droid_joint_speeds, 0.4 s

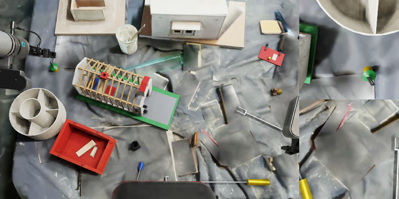R joints 15 44 -105 -104 -87 -81 134, 249 -376 101, 5 6 -100, 93 -36 3, 51. L joints 113 55 -20 59 68 49 -7, 509 332 113, 38 -5 -92, 13 99 0, 51. Camera 108 2 853, 32 1 -95, 0 -100 -1

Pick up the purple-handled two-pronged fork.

[-0.42, 0.00, 0.21, 0.63, 0.25, 0.09, -0.86, 0.19, 0.00, 0.00, 0.00, 0.00, 0.00, 0.00, 0.00, 0.19]
